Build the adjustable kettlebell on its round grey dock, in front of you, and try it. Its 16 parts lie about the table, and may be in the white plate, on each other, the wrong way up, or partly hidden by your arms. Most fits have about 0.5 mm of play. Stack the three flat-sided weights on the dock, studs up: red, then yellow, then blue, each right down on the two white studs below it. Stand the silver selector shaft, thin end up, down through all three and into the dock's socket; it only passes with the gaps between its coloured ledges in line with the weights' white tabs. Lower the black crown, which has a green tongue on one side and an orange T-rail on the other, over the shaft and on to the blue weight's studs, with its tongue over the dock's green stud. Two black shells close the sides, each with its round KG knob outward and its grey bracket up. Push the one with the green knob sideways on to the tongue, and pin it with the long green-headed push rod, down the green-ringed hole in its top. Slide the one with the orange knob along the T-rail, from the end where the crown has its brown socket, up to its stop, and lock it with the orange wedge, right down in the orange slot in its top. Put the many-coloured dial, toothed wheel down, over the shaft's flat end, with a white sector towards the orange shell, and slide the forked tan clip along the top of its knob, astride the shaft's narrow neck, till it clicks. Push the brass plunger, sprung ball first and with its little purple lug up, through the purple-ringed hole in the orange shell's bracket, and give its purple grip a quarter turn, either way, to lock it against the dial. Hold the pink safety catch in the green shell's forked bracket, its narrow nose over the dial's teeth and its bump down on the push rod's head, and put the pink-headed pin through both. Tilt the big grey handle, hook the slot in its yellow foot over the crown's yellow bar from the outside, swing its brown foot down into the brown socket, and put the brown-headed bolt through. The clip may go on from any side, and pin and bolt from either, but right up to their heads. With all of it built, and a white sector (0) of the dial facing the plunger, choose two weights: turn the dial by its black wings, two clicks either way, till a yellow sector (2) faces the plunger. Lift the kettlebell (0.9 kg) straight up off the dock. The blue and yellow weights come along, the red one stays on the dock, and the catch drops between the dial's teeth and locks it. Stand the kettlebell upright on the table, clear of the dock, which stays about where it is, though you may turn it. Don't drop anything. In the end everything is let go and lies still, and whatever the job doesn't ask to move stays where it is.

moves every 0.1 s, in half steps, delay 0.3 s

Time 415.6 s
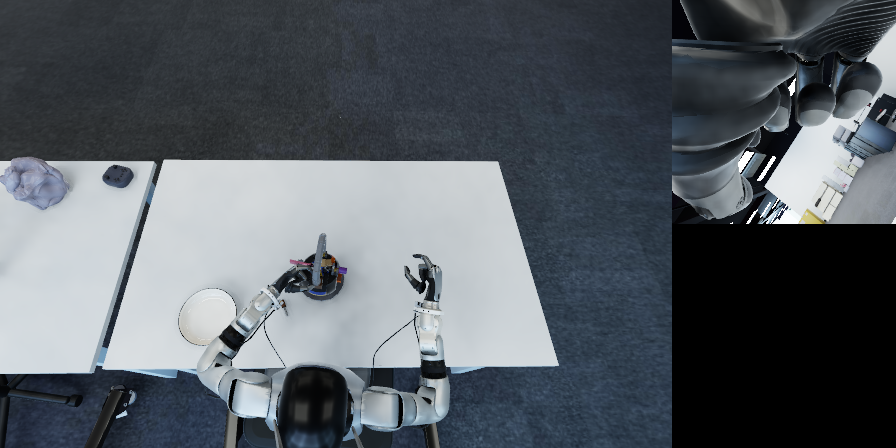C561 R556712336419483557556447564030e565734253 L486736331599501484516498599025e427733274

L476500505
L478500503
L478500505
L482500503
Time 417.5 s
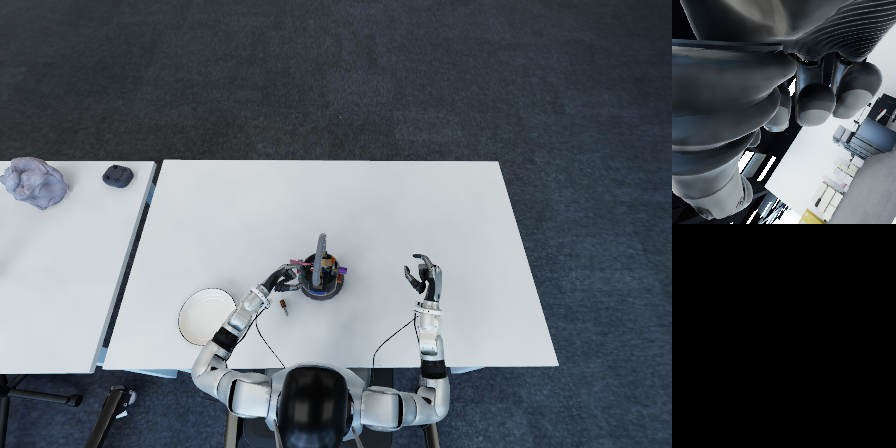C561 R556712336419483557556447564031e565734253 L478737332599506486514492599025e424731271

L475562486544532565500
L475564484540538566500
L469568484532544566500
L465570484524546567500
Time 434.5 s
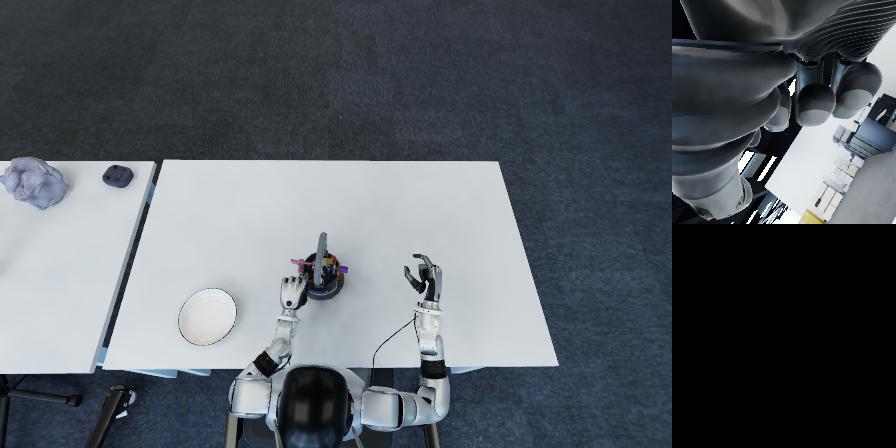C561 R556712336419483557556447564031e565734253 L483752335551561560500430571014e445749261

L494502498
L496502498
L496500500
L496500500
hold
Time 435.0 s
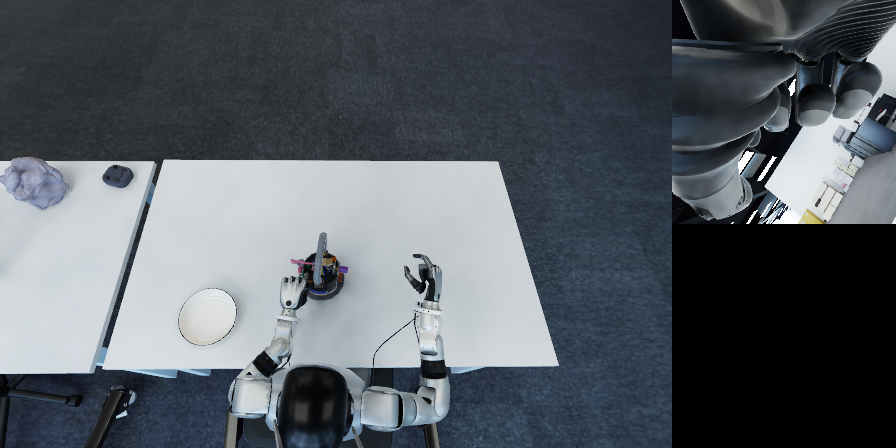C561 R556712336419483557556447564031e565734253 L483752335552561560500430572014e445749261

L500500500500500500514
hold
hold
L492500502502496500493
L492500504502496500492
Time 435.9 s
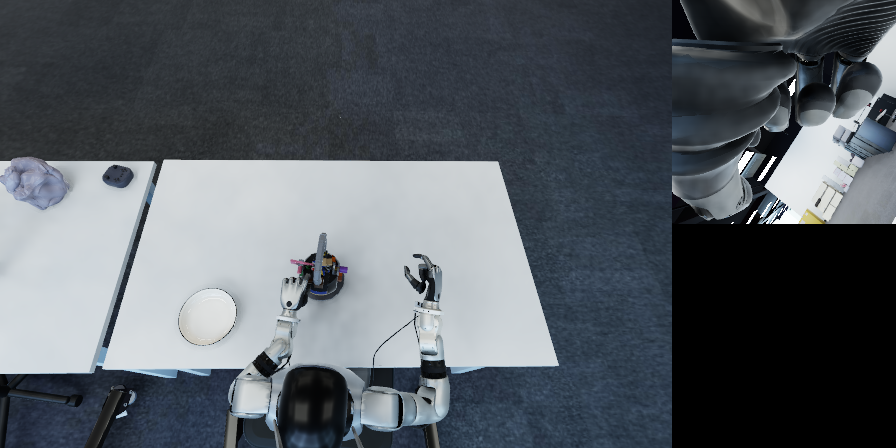C561 R556712336419483557556447564031e565734253 L484752334553560559500430571017e445749261

L496500500500498500509
L494498498500500500509
L496498498
hold
L504496498
L504496498
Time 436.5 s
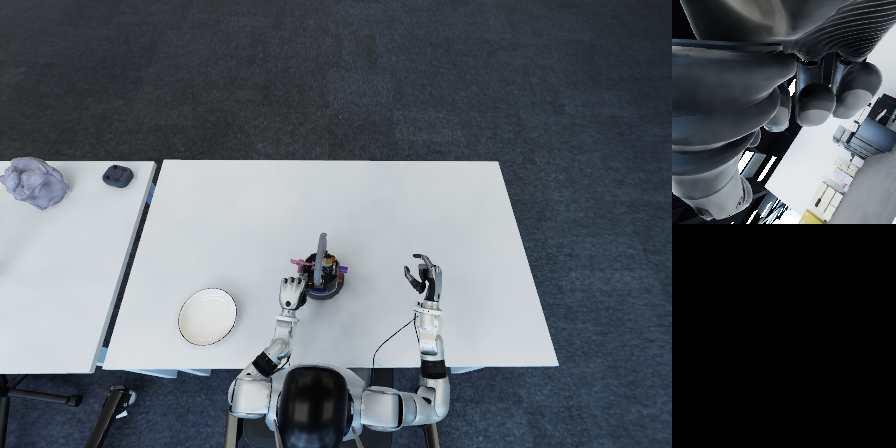C561 R556712336419483557556447564031e565734253 L482752335552561560500430572018e444749261

L504496498
L502498500
L502498500
hold
hold
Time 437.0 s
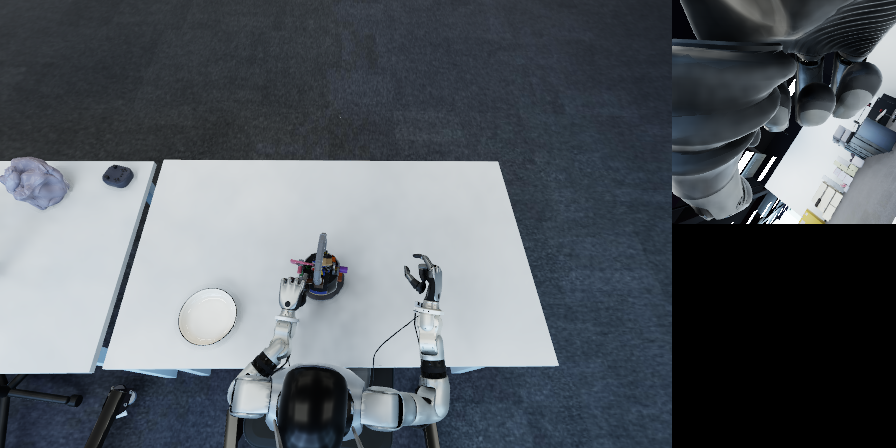C561 R556712336419483557556447564031e565734253 L482752334553561559500430572018e444748261

L504500502498504506500
L508502504497508514500
L510502505497508516496
L512502503499508516500
L508502504501506510492
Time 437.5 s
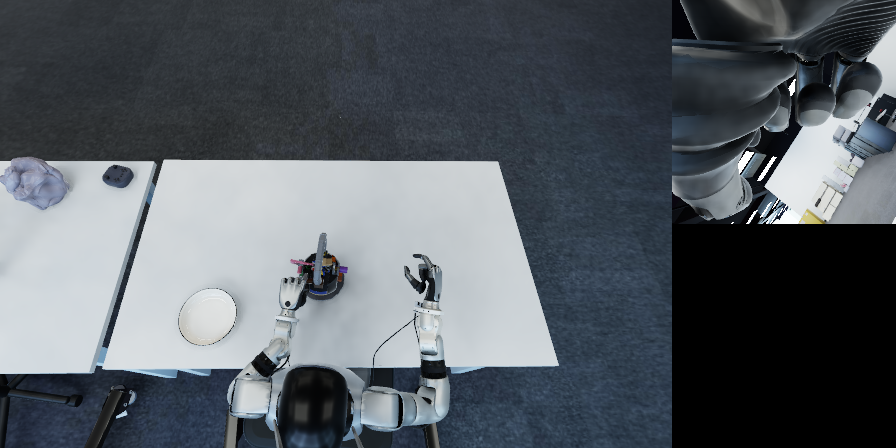C561 R556712336419483557556447564031e565734253 L482752335553562558501431573018e444748261

L504502502502504506493
L504502502502502504495
L502502500500502504495
L502502500500500504495
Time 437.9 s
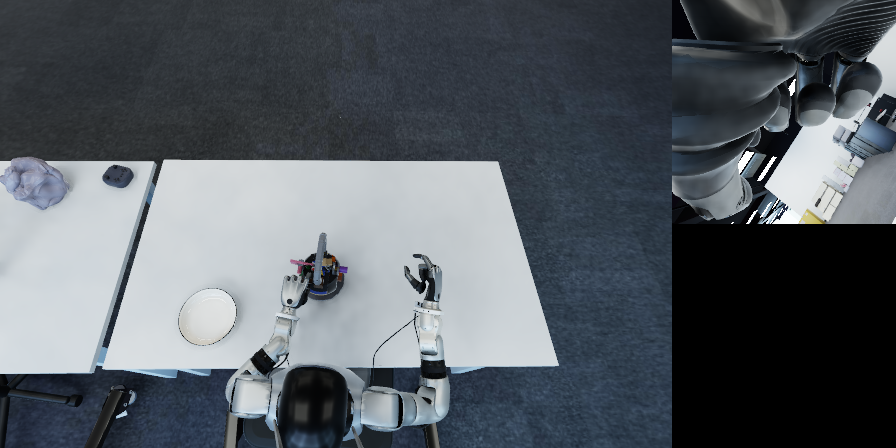C561 R556712336419483557556447564031e565734253 L484752335551566555508432573015e443748263

L502502500500500502495
L502502500514500501506
L504502500528502498500
L502502500530500496500
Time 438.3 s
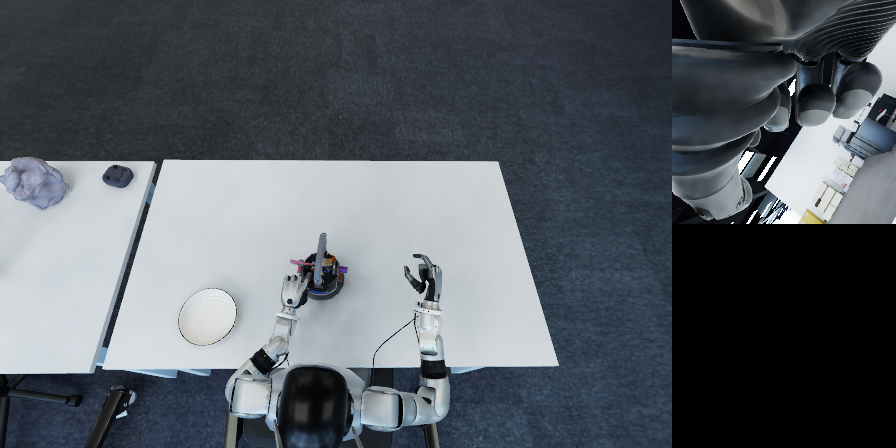C561 R556712336419483557556447564031e565734253 L484752335550566556509432572015e443748263

L502502498524500497500
L502504498498500500500
L502504500476500501500
L504500500462500502500
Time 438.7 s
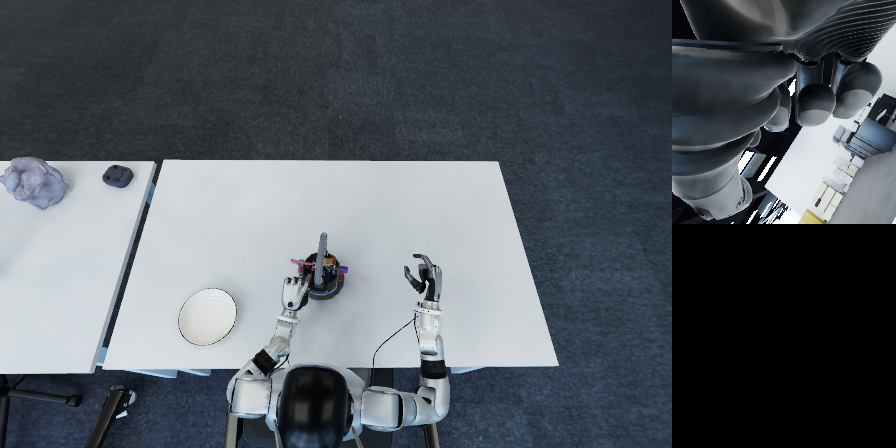C561 R556712336419483557556447564031e565734253 L484752335551557565509422562015e444748263

L504500500460500504500
L504500498458500505500
L504500498458500505500
L504500498480500503500
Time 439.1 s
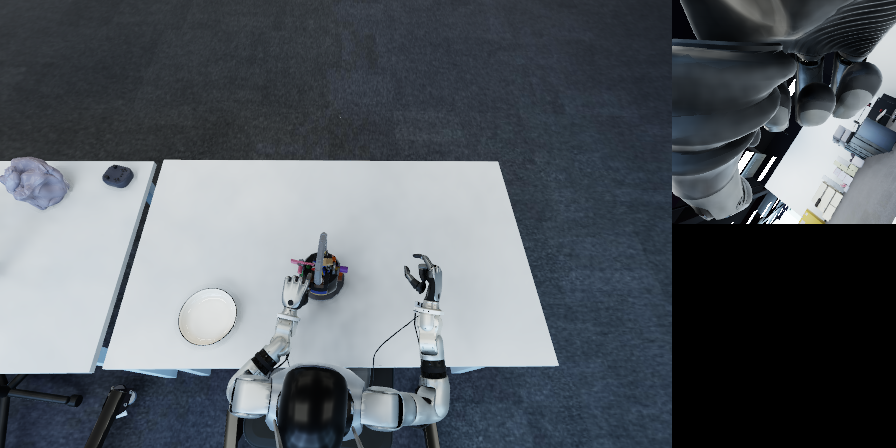C561 R556712336419483557556447564031e565734253 L484752335550565557509430571015e443748263

L504502498502500500500
L506502498524500497500
L506502498534500496500
L506502498524502499500
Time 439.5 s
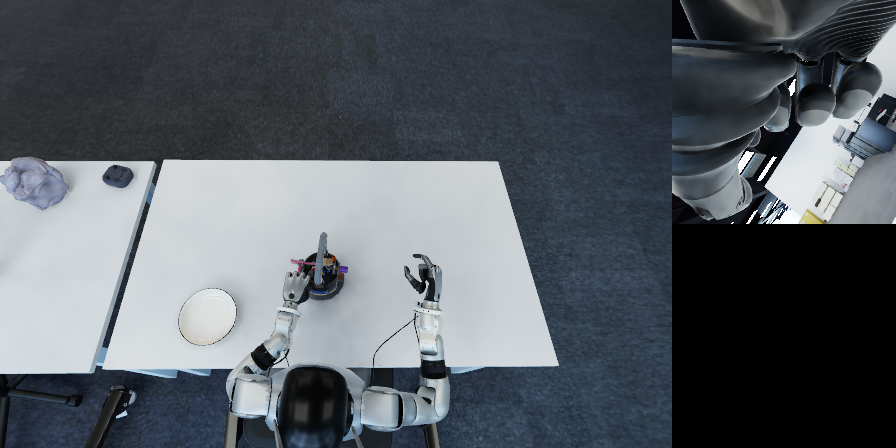C561 R556712336419483557556447564031e565734253 L485752336549575545511444582015e443747266

L504502498510502499500
L504502498
hold
hold
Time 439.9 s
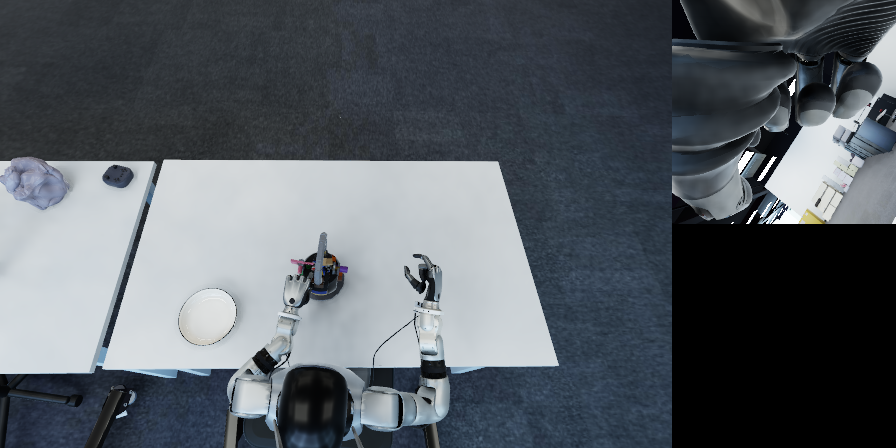C561 R556712336419483557556447564031e565734253 L485752335550567555510432573015e444748264

hold
hold
hold
hold
L502502498500500500514
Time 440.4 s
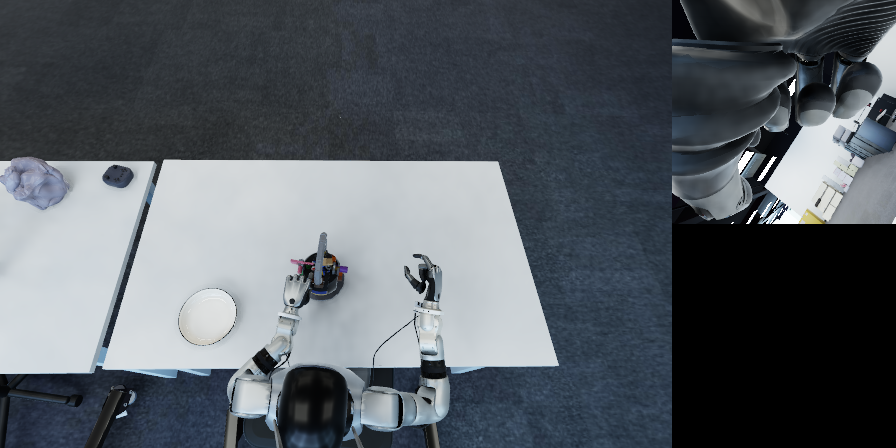C561 R556712336419483557556447564031e565734253 L485752335550567556510432573014e444748264

hold
L500502500500500500495
L496498502502498502492
L496498502
L496498502
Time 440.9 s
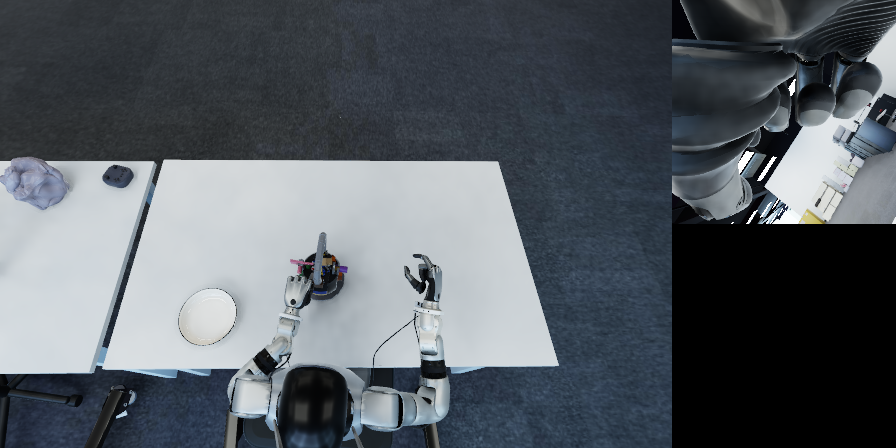C561 R556712336419483557556447564031e565734253 L486753335551566555510432573019e444748264

L496500502
hold
L496498500500500500510
L494498498500500500510
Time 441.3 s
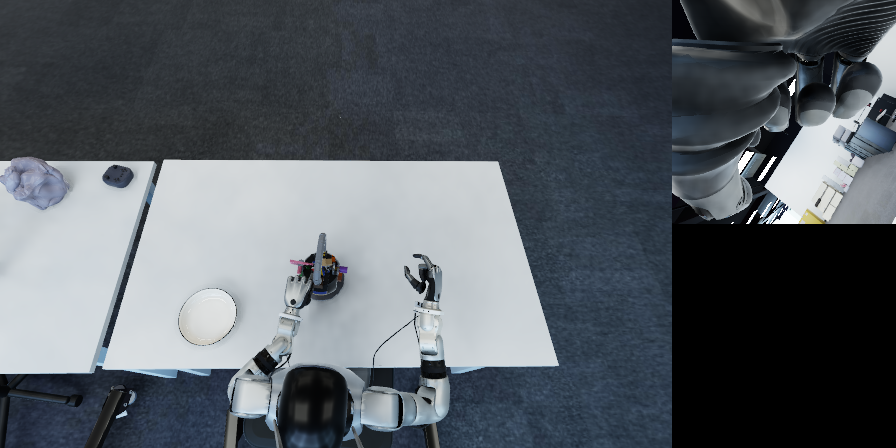C561 R556712336419483557556447564031e565734253 L486753335551566555510432572017e444748264

L492490493
L493480484
L489468477
L484460469
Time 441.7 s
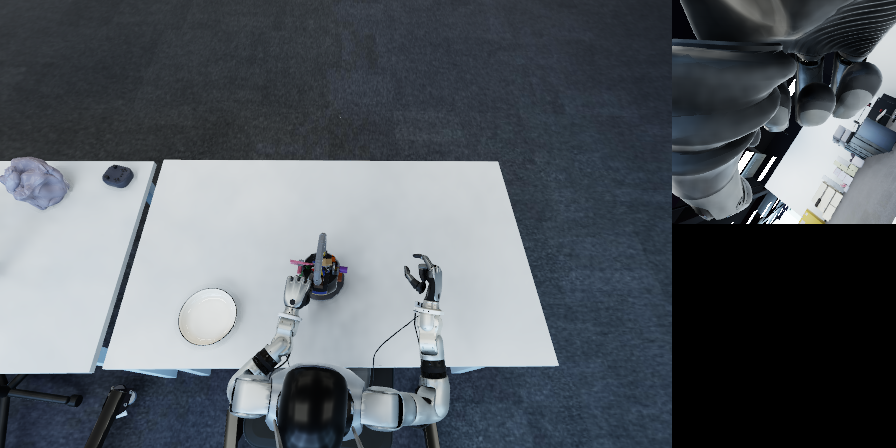C561 R556712336419483557556447564031e565734253 L485753335550567555511432573019e443748263

L491468479
L497478490
L500490500
L500492500
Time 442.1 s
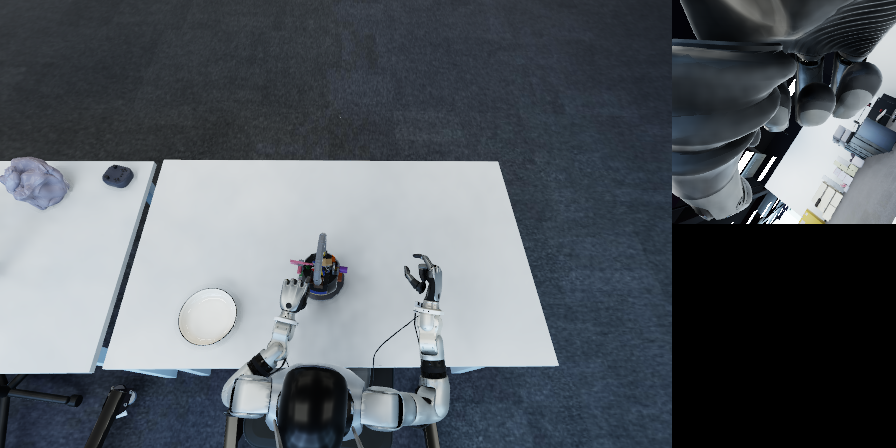C561 R556712336419483557556447564031e565734253 L483749330550568554511433573019e441747261

L500494500
L500494500
L500494500
hold
hold
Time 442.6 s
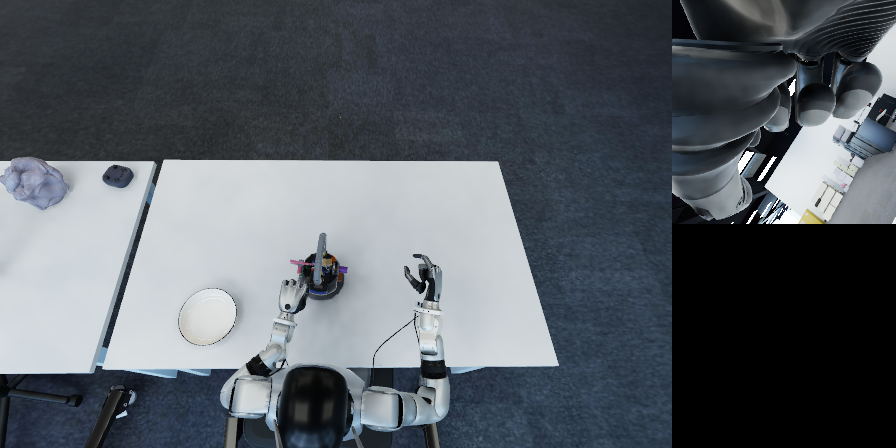C561 R556712336419483557556447564031e565734253 L483748330550567555511433573019e440747260

hold
hold
R480512503502492492500 L493482490500498498500
R458526507503486484500 L489462481500498494500
